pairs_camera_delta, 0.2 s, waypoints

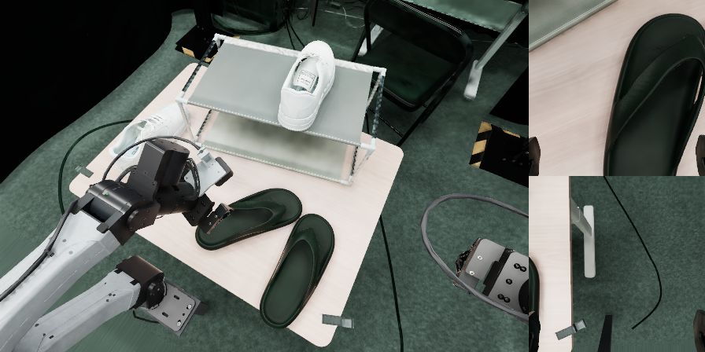R 323 141 383, 23 9 97, 87 44 -24, 98. L -110 42 621, 45 2 89, 65 68 -34, 97. Camera 713, 0 -47 -88

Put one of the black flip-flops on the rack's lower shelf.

R: position x=+0 y=+0 z=+0 | L: position x=-15 y=+28 z=+9 rotation rx=-0.2 ry=+4.4 rz=+5.1 grip=+1
